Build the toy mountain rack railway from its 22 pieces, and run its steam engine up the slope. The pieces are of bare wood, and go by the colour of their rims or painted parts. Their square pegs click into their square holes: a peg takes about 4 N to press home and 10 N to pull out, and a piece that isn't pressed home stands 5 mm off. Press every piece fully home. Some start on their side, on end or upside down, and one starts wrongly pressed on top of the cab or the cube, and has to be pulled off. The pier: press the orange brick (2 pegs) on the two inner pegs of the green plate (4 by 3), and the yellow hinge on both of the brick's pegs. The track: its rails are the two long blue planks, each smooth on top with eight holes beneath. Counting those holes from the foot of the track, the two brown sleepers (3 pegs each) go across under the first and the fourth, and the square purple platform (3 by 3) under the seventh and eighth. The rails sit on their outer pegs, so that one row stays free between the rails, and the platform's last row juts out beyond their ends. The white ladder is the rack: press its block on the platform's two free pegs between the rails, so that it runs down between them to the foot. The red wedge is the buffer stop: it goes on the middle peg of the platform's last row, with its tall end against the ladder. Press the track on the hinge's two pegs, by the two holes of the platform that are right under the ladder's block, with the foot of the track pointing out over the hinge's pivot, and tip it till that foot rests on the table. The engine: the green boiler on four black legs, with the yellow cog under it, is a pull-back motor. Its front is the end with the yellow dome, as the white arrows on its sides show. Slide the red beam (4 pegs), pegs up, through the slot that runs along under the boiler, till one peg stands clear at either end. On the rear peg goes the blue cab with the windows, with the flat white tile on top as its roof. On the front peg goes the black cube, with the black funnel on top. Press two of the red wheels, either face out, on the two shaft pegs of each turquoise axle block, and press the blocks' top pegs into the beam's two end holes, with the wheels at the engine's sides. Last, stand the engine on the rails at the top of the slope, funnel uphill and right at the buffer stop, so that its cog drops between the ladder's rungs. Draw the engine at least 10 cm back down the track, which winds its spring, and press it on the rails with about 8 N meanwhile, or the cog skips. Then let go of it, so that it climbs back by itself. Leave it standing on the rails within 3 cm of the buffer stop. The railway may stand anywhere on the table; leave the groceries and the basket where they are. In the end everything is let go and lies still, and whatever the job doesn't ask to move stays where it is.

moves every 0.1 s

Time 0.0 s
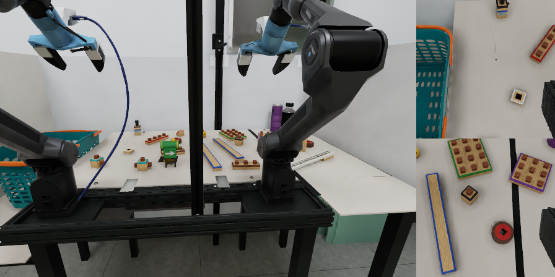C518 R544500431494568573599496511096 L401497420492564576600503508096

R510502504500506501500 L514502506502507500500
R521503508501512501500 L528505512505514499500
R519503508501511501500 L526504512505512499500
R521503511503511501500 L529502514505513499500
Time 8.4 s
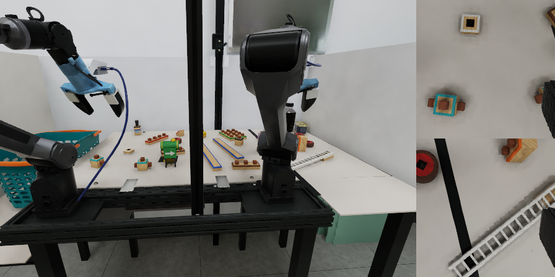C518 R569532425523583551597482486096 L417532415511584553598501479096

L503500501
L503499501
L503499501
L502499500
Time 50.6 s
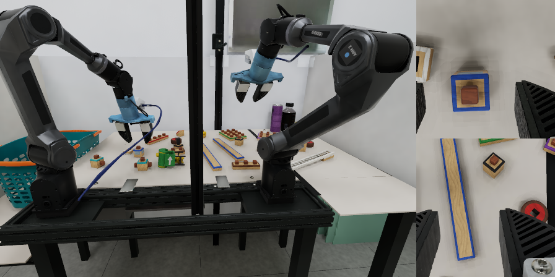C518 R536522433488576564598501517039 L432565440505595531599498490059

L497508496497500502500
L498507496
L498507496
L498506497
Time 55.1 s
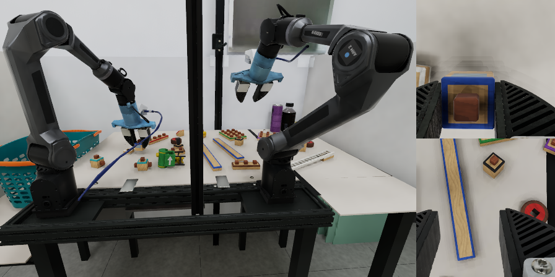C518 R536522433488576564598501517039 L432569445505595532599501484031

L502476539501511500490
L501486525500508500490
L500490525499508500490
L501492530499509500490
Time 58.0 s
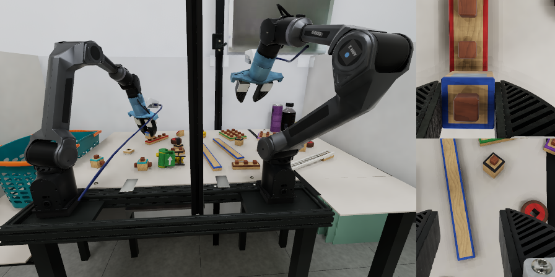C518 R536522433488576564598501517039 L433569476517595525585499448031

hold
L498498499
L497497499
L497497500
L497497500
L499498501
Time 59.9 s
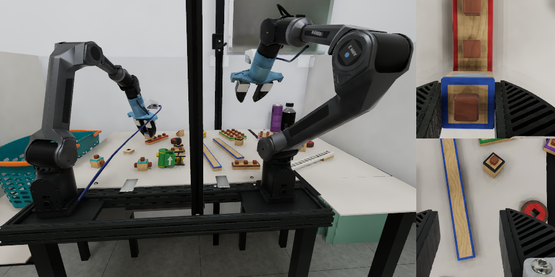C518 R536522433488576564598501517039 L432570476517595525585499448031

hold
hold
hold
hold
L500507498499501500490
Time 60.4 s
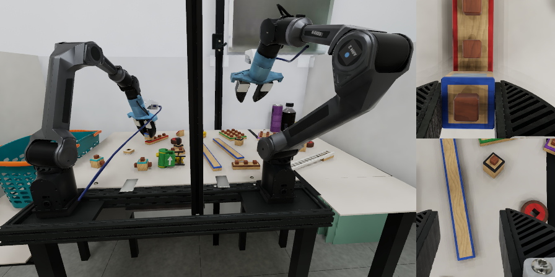C518 R536522433488576564598501517039 L432570476517595525585499448031

L500513496498501500490
L499518494497501500490
L497522492497500500490
L498521491496500502490
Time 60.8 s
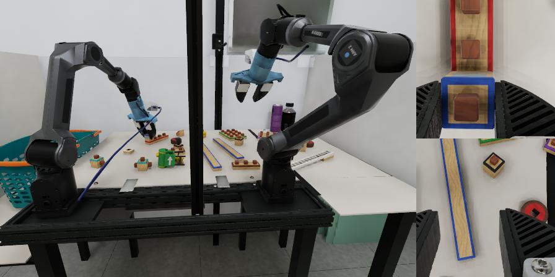C518 R536522433488576564598501517039 L432572476518595526585499447031

L499518491495500504490
L498517491493500504490
L496517492491500503490
L496515492492500500490
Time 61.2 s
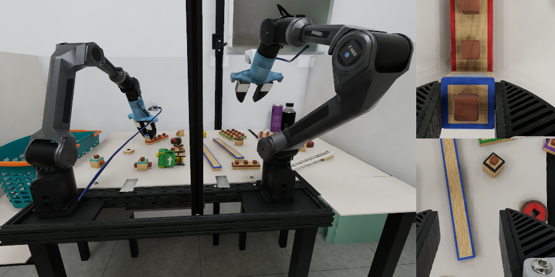C518 R536522433488576564598501517039 L432572476516595525585499448031

L496514493494501498490
L498515492496501500490
L499515491496501502490
L499515492496501503490
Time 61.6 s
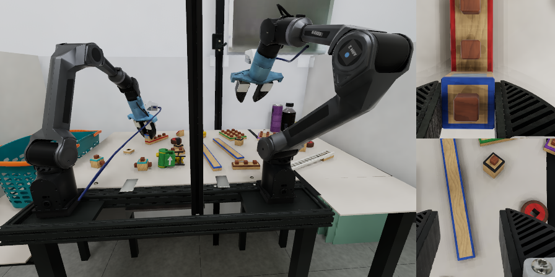C518 R536522433488576564598501517039 L432572476518595525585497448031

L498515492496501502490
L499505496499500501490
L500495500501500501490
L500497500
L500498499
L500498499
L500498499
L500498499
L500498499
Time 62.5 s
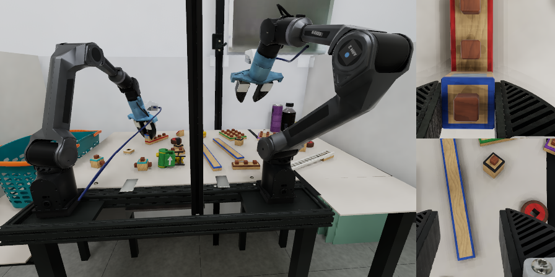C518 R536522433488576564598501517039 L432572476517595525585498448031

L500498499
hold
hold
hold
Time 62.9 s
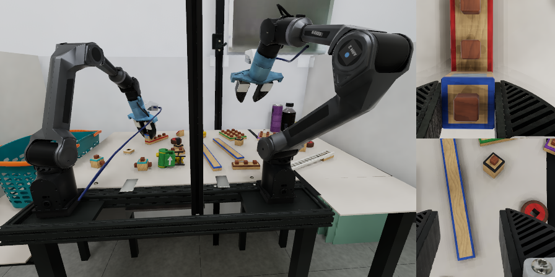C518 R536522433488576564598501517039 L432572476517595525585499448031

hold
L500499499500500500530
L500499499500500500530
L500499500500500499525
L500500500500500499506
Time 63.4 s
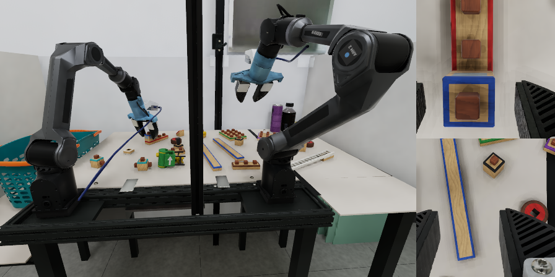C518 R536522433488576564598501517039 L432571476517595525585499448059

hold
hold
hold
hold
hold
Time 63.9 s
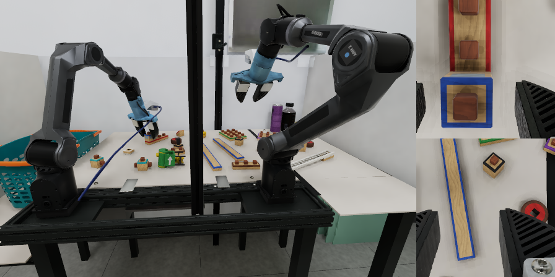C518 R536522433488576564598501517039 L432571476517595525585498448059

hold
hold
hold
hold
R489508505495495498520 L500490500
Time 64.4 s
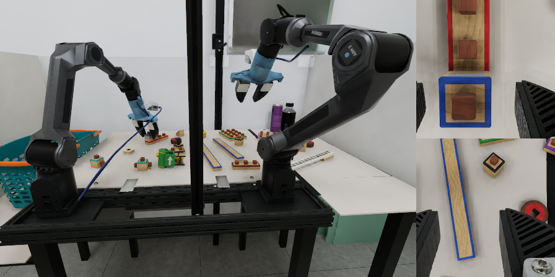C518 R536522433488576564598501517039 L432572476517595525585498448059

R477516510490490495520 L500480499
R469522514487487494511 L494472490499497499500
R466525515486486493500 L487468481499495499500
R474519511490489495500 L487476483499494499500
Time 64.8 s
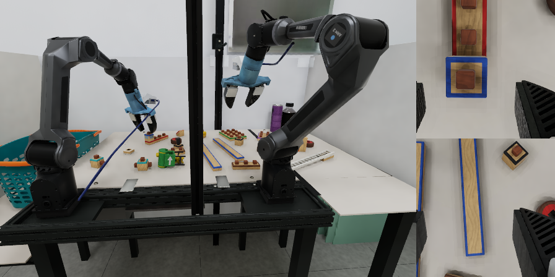C518 R528529437486585551596498529058 L431563473518595526586497449059

R474518511491490496500 L485481477499493500500
R472519512490489496500 L483483472498492500500
R470518513491489496500 L482483470498493500500
R467520514491489496500 L481481469500492500500
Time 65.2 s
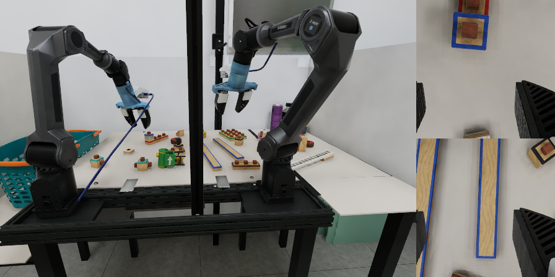C518 R520535441486591539592497540058 L426556464517595527590496456059

R465522515491489496500 L481481468501492500500
R465521515492490496500 L482481470501492500500
R464521515493490496500 L481480470502492500500
R463521516494490497500 L481480469503492500500
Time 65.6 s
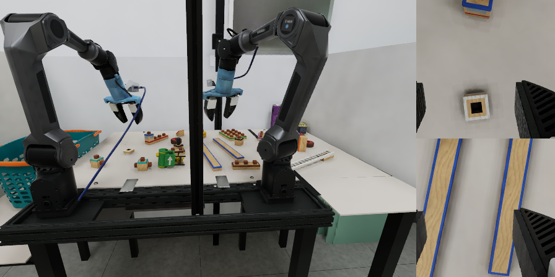C518 R510543446487595528587497550058 L421548454516594531593496464059

R464521515494490497500 L482481470504492500500
R463522514495490498500 L482480470505492500500
R462522514495490498500 L482479470506491500500
R463521513496491498500 L482480471506491500500
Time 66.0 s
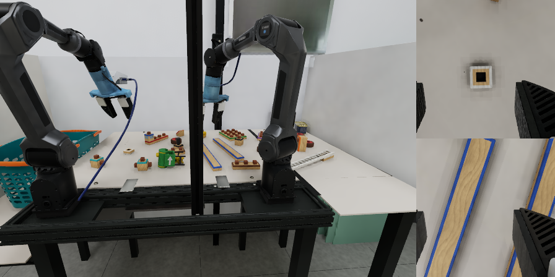C518 R499550451488597520581497559058 L416540444514591539596497472059

R463521514497491499500 L482480471507491499500
R462522513497491499500 L482480470508490499500
R463521513497492499500 L483480472508490499500
R462521512498492500500 L485480473509490499500
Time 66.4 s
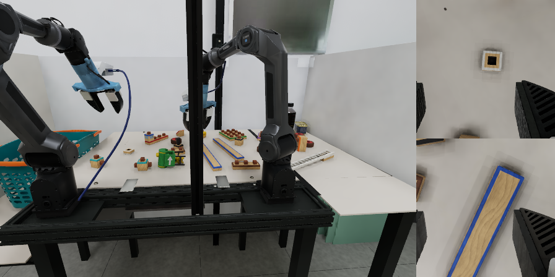C518 R488557456489598516575498566058 L411533434510586550598499481059

R462521511498492500500 L486481475509490499500
R464519510498492501500 L487484477508491499500
R474514506499494501500 L491490484505493499500
R478511504500494501500 L493492488504494499500
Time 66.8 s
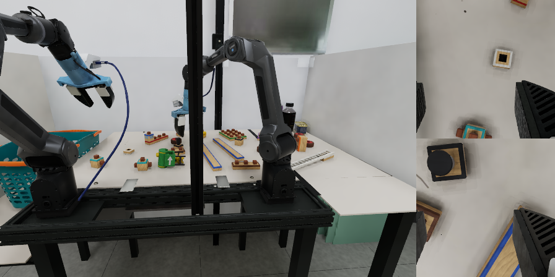C518 R479563459487598513571500571058 L407527427506581559599501490059

R479510504500495501500 L495493490504494499500
R479510504500495501500 L495493491504494499500
R481509503500496501500 L495494492503495499500
R484508502500496501500 L494496493502496499500
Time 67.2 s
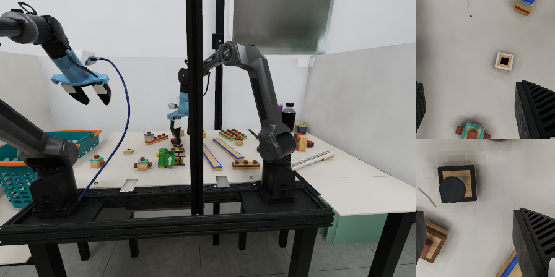C518 R474565461487598512568500573058 L406524424504577563600500494059

R486507501500497501500 L494497494501496500500
R487506501500497501500 L496498495501497500500
R487506501500497501500 L497498496501497499500
R487506501500497501500 L496498496501497500500
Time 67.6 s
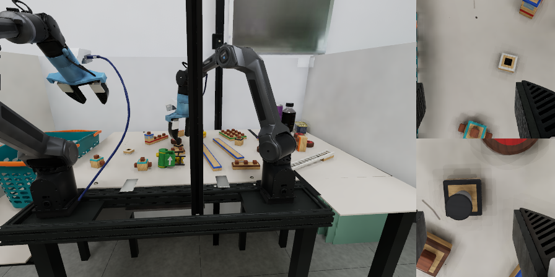C518 R471567462486598511566501575058 L405523422502576565600499498059

R488505500 L496498496
R491504499 L498499497
R493503498 L498500499
R495502498
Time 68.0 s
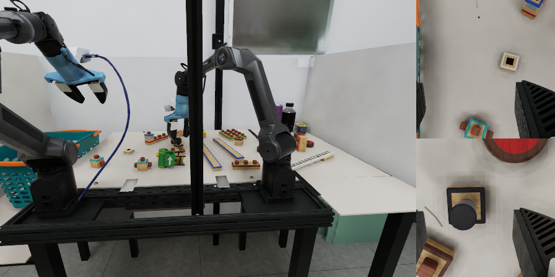C518 R470568462486598511565501576058 L404523422501575566600500499059

R495502498
R495502498
R496501499
R497501500
hold
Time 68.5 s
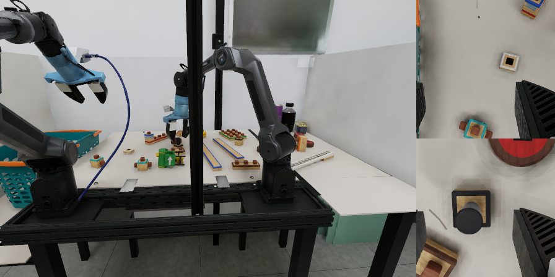C518 R469568462485598511565501576058 L404523421501575566600499499059

hold
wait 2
R500507501
R499513501
R499517501500499501500
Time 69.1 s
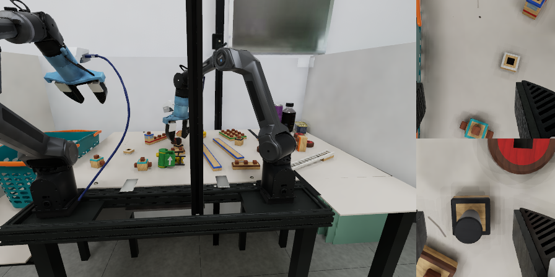C518 R467570463484598512565501576058 L404523421501575566600499500059

R502515499
R503514498
R504513498
R504513498
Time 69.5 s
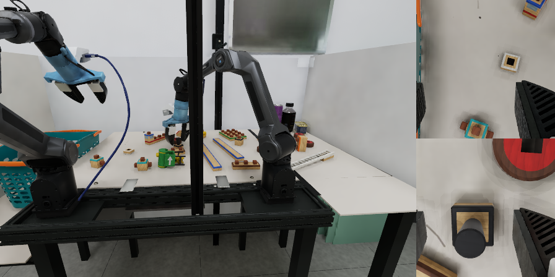C518 R467573463483598512564502577058 L404522421501575566600499500059

R505514498
R505514498
R505514498
R505510497
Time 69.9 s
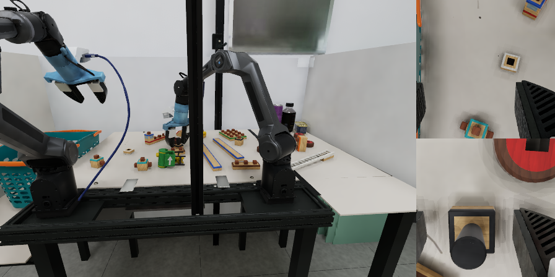C518 R467576463483598512563502577058 L404522421501575566600499500059

R505507497
R505505498
R505505498
R505505498
R504504498
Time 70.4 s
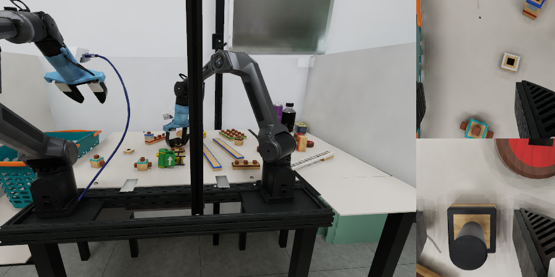C518 R467577462483598512563502577058 L404522421501575566600499500059

R502502499
hold
hold
R501500500500500499460
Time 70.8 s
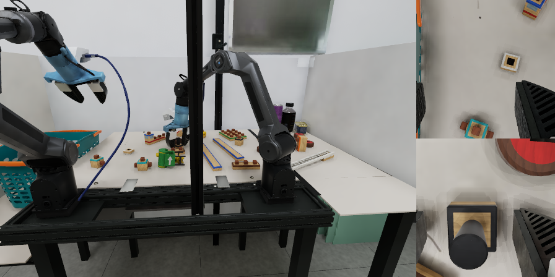C518 R467578462483598511563502577051 L404522421501575566600499500059

R501500500500500500460
R501500500500501500460
R501500500500500500469
R501500500500500500470
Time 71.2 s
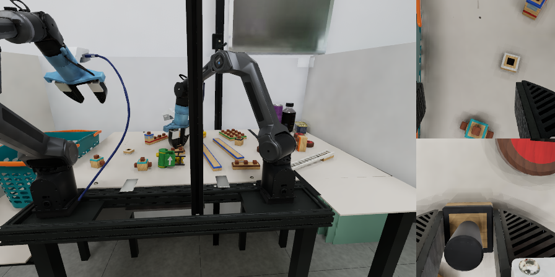C518 R467578462484598511563502577031 L404522421501575566600499500059

R501500500500500500470
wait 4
R509488502501498500490
R518477505501496500490
R529474508502495500490
R536474509502494500490
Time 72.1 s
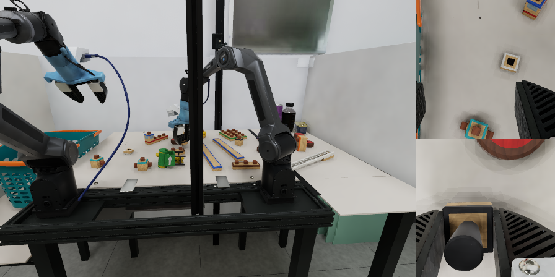C518 R474572464483598512561501580031 L404522421501575566600499500059

R536480508501495500490
R537484507500496499490
R538486506500497499490
R536487505
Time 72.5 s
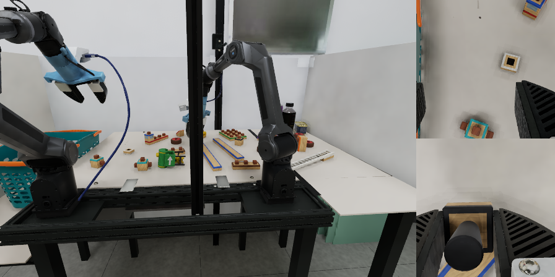C518 R485568467483598512558500582031 L404522421501575566600499500059

R537487506
R539487506
R537488505500500499490
R538490504
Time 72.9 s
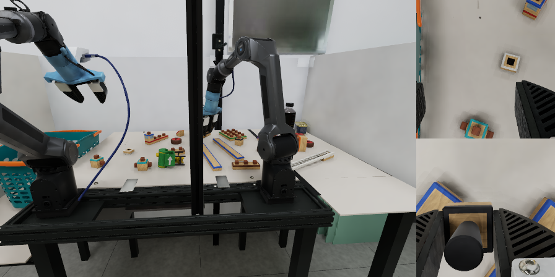C518 R500565470483598513558500582031 L404522421501575566600499500059

R539491504
R538491504500500500490
R539492504
R539492503
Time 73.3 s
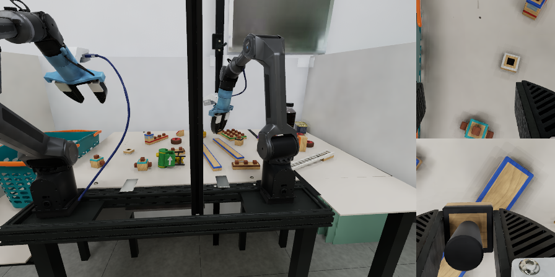C518 R511563472483598513559499581031 L404522421501575566600499500059

R537493503500499500490
R537496502
R534498501500498500490
R530498501499497500490
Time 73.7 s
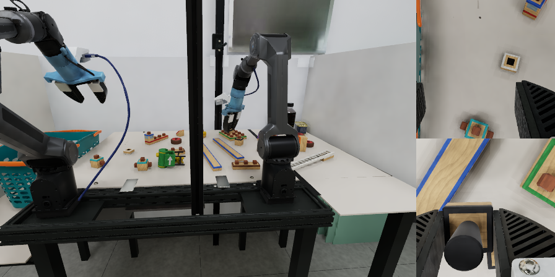C518 R526563474483598514559499581031 L404522421501575566600499500059

R524498500499497500490
R514497499
R509501500499497500490
R507504500
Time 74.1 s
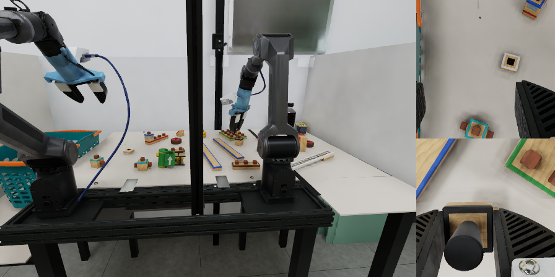C518 R532563474483598513557499582031 L404522421501575566600499500059

R507505499
R507507499498498501490
R506507499
R505507500
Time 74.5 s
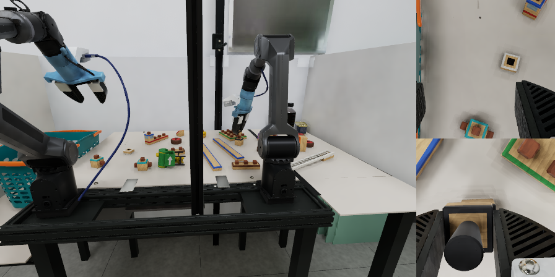C518 R534564474482598512555500583031 L404522421501575566600499500059

R505506500498499501490
R504506501
R502504502
R500501502
